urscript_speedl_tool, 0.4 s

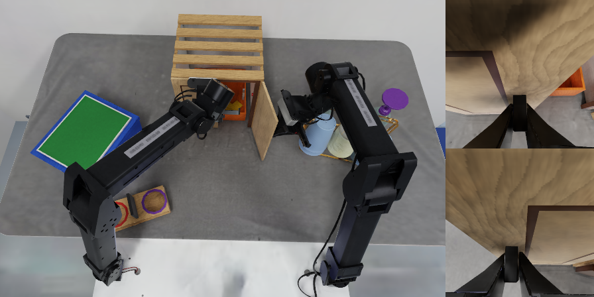R 146 700 356, -63 76 -17, -25 2 97, 10. L -35 697 435, 3 76 65, 100 -1 -3, 10. Camera 855, 1 92 40, 100 -1 0

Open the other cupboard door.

speedl(in_tool([0.004, -0.004, 0.000, 0.01, 0.03, 0.02]), a=5) # right
rq_move(233) # right
speedl(in_tool([0.001, 0.003, -0.005, -0.01, 0.00, 0.01]), a=5) # left
rq_move(244) # left
